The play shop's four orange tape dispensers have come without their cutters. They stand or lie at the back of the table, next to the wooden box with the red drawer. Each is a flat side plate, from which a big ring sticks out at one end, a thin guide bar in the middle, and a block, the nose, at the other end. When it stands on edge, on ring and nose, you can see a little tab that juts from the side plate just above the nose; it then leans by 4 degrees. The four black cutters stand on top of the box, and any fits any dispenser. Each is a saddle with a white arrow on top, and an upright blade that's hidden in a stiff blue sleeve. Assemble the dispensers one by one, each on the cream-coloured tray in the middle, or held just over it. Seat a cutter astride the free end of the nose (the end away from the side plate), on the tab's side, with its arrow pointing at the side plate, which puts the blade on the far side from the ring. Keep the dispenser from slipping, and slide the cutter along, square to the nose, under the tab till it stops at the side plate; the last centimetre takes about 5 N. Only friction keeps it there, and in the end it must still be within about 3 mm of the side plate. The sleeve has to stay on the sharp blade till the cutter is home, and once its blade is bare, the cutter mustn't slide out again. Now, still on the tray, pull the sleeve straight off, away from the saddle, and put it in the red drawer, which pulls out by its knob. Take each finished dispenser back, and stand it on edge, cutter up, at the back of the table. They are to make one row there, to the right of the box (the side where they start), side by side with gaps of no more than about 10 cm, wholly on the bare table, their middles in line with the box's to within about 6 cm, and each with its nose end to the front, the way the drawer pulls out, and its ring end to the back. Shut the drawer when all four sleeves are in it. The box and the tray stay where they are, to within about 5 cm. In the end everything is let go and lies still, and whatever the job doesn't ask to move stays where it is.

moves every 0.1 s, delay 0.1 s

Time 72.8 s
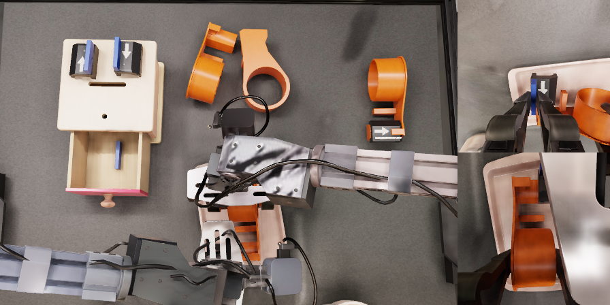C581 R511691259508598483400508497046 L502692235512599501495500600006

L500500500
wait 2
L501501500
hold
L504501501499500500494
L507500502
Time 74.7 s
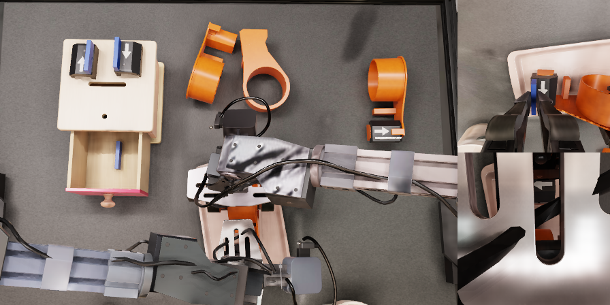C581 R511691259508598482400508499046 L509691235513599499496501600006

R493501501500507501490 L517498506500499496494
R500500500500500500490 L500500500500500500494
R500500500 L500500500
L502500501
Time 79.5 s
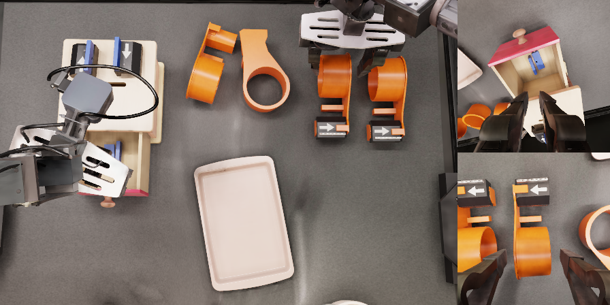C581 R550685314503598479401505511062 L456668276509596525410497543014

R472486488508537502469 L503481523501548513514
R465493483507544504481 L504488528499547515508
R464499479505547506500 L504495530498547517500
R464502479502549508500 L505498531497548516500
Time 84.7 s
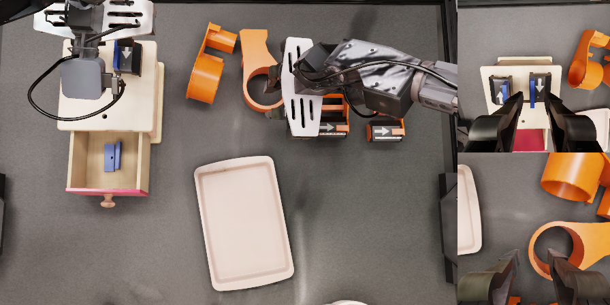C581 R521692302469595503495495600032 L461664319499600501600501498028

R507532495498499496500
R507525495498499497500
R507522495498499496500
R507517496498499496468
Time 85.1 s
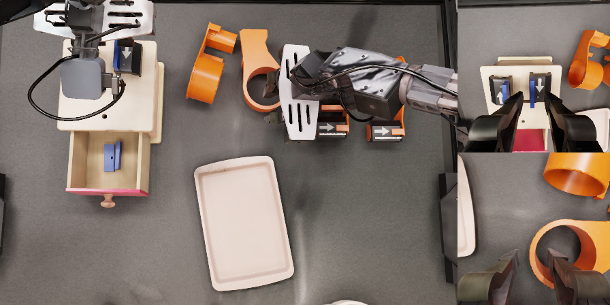C581 R521698301470595503495496600032 L461664319499600500600501498028

R507515496498499496468
R506513496499499497482
R506513497499499497489
R506513496498499497489
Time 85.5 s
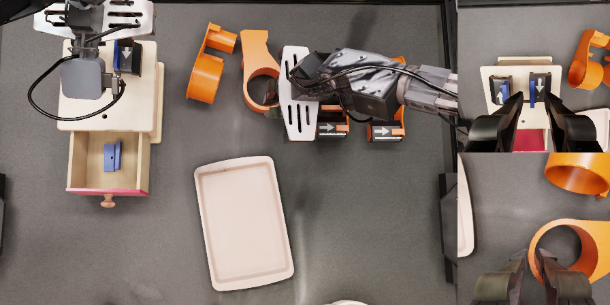C581 R521699301471596502495496600012 L461664319499600500600501498028

R506512496498499497489
R506512496498499497490
R506512497499499497490
R507514496498499497490
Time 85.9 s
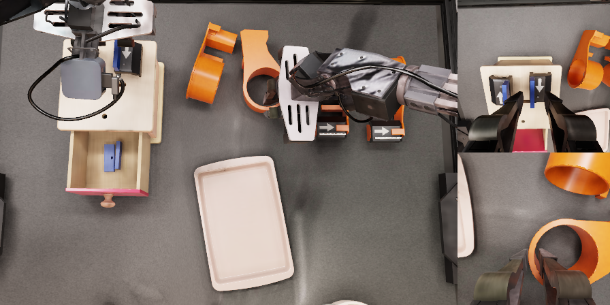C581 R521699301470595502495496600012 L461664319499600500600501498028

R506513496499499497490
R506512497499499497490
R507513496498499496490
R507513495498499496490
R507513496498499496490
R507513496498499496490
R507513496498499496490
R507513496498499496490
R507513496498499496490
R507513496498499496490
R506512496498499497490
R506507495498499497490
R506502494498499497490
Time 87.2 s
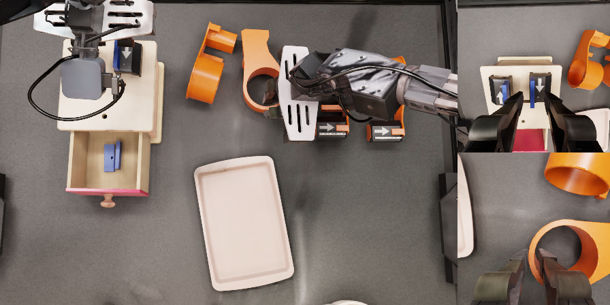C581 R521699301470595502495496600011 L461664319499600500600501498028

R506488491498500497490
R505474489
R501458483500499499490
R499449479502497501490
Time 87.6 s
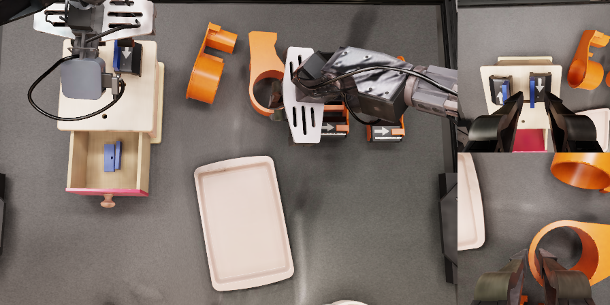C581 R523694299474597500496499600011 L461664319499600500600501498028

R496451474506491504490
R496457471509485507490
R496473471516475510490
R498487472522466513490
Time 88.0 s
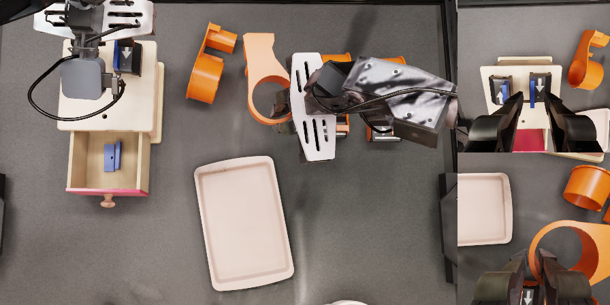C581 R522677290468595504483490598011 L461664319499600500600501498028

R497496474528461515490
R497500476531460515490
R497501476533460514490
R496501476534460514490
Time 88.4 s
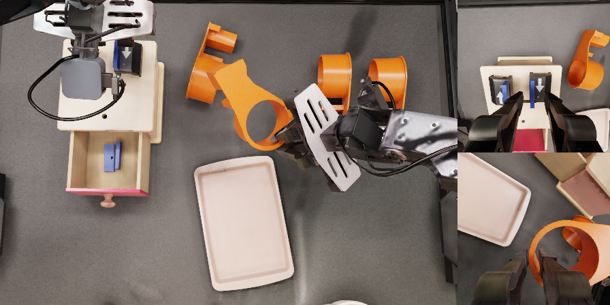C581 R521674281446583514447454571011 L461664319499600500600501498028

R496502477536461512490
R496503479537464512490
R496506482540465510490
R496509484543465508490
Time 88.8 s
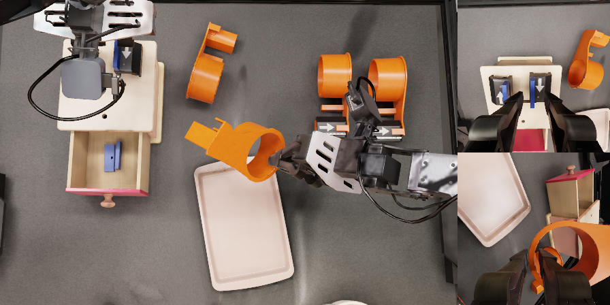C581 R520674274426565517436424514011 L461664319499600500600501498028

R496514490544469506490
R497519493544472505490
R497521495545474504490
R497522494546475503490
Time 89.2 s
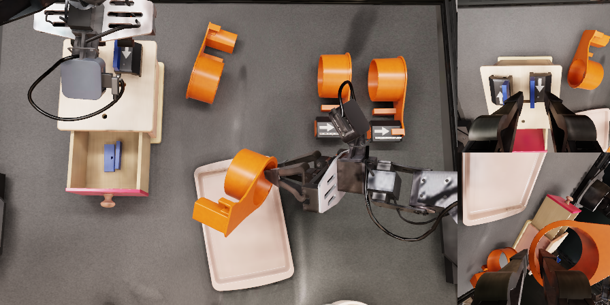C581 R518677272414548518450431447011 L461664319499600500600501498028

R497522494546477502490
R498522494546478502490
R499525494540482502490
R500528495534486503490
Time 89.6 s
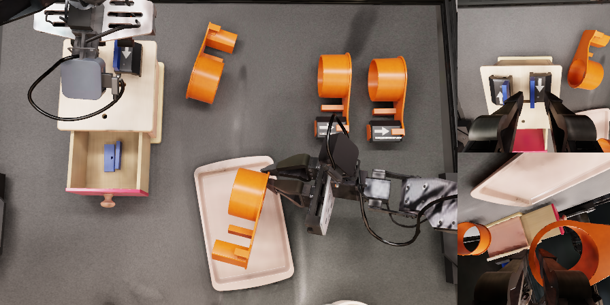C581 R516682271407534516475475407011 L461664319499600500600501498028

R502531498522492502490
R504533499513495501490
R504529501505498500490
R503524501
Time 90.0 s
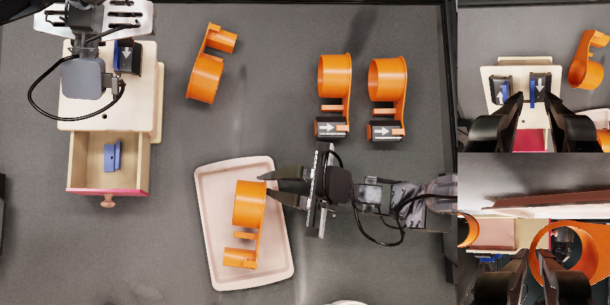C581 R515692269405528513486500401011 L461664319499600500600501498028

R501515502
R501509502
R502506502501501500516
R504506501501501499516
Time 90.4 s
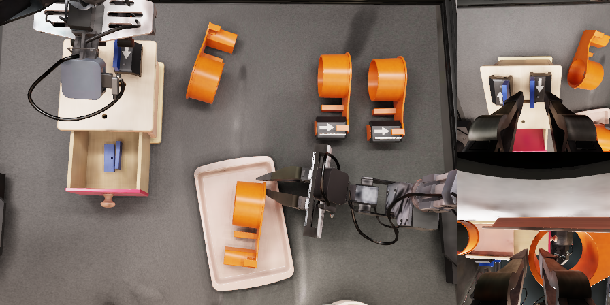C581 R515696269405527513487501401012 L461664319499600500600501498028

R511503500500501499512
R517500498
R524490496
R528480496499500498500
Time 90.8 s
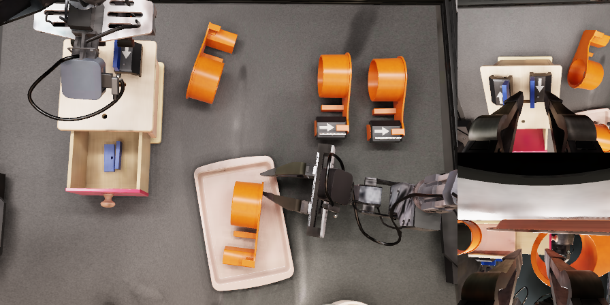C581 R518695270405526514486501401025 L461664319499600500600501498028

R524471497493502496500
R520468497488504494500
R514472498478509491538
R510478498470513488538
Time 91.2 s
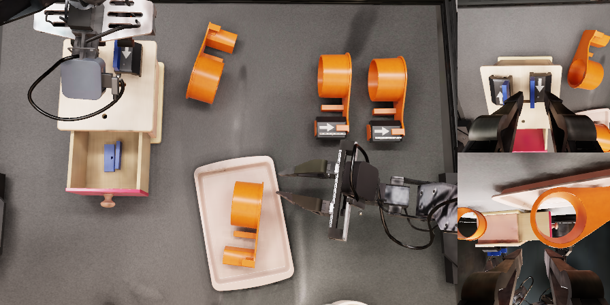C581 R524683269406531514482491402032 L461664319499600500600501498028

R504486495465516483524
R496489494463518481506
R489494492462520478500
R484496492463521475500
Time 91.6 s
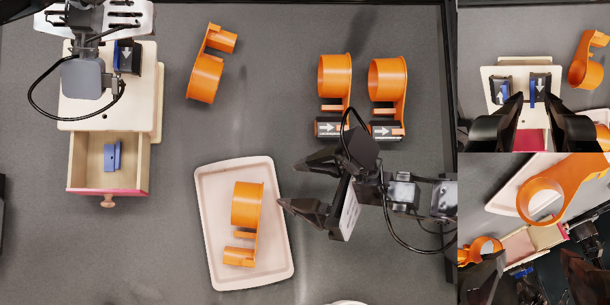C581 R525678268418556514457457421062 L461664319499600500600501498028

R481498489464524471500
R481499491468524467500
R481501492471525464500
R480500491472527462500
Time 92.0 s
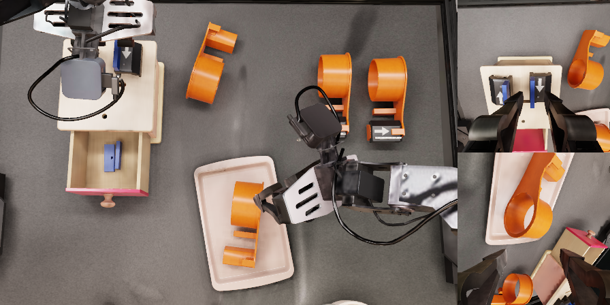C581 R519677264447585503420452464062 L461664319499600500600501498028

R481502492476527462500
R482503493479526462500
R486509495485520469500
R490513496490514477500
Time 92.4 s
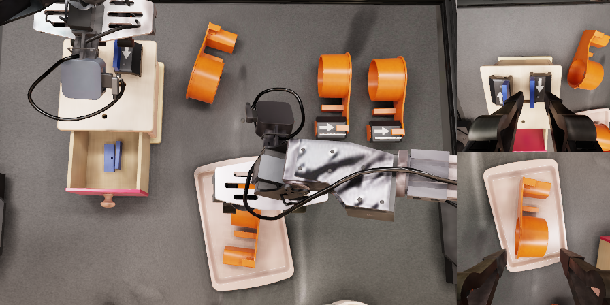C581 R514677259489599487401489503062 L461664319499600500600501498028

R494513497495508487500
R497513498498504494500
R497509500
R497505501
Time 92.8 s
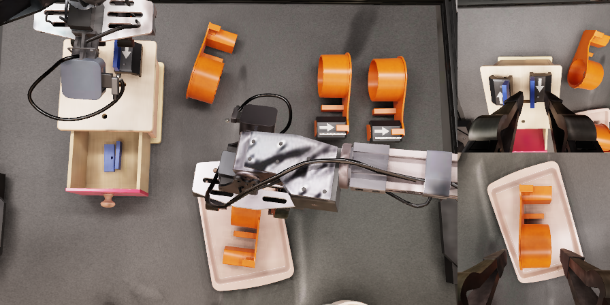C581 R512681258504598481401506513062 L461664319499600500600501498028

R497503501
R498502502
R498502501
R498501501
R498501502
R498501501
R497501502
R497501501
R498502501
R498502501
R499502501
R499502501
R499501501
R499502501
R499501501
R499501501
R499501501
hold
R499501501
R499501501
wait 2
R499501501
R499504501 L499502500
R499505500 L499504500
R501511500500500499500 L498510499
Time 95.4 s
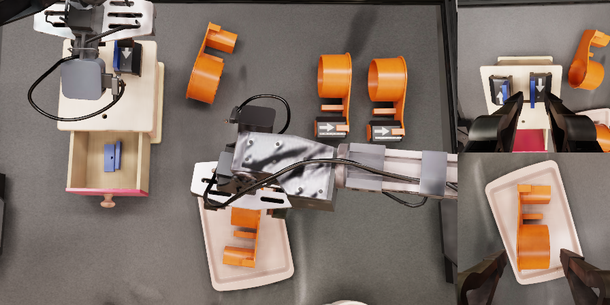C581 R512682258504598481401506513062 L461665319499600500600501498028

R503517499500499498500 L498514498499500501500
R505523498 L498518498
R506526497 L498520498
R506523497 L499517499
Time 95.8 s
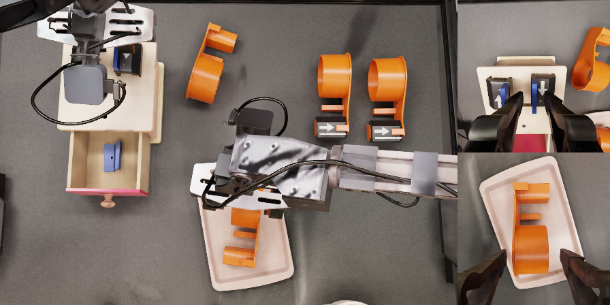C581 R511686258504598481401506514062 L461669318499600500600501498028

R506518496 L500513500
R506513497500499498500 L499508500500500501472
R505509497 L499507499499500501472
R505507497500498498460 L497508499499500502486
